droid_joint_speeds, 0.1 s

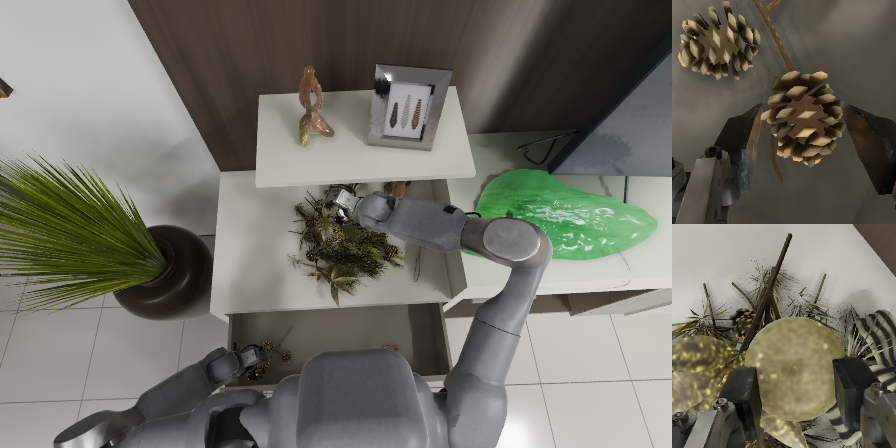R joints 53 66 -102 92 99 -24 0, 601 33 154, 42 41 -81, 87 -45 22, 41. L joints 86 -15 5 -115 -13 29 18, 150 297 -162, 8 -21 -97, -93 -37 1, 51. Camera 64 25 1258, 40 -1 -91, -3 -100 -1

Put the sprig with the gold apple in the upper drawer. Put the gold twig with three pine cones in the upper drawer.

[0.01, 0.00, 0.01, -0.01, 0.00, -0.01, -0.03, 1.00, 0.00, 0.00, 0.00, 0.00, 0.00, 0.00, 0.00, 0.42]
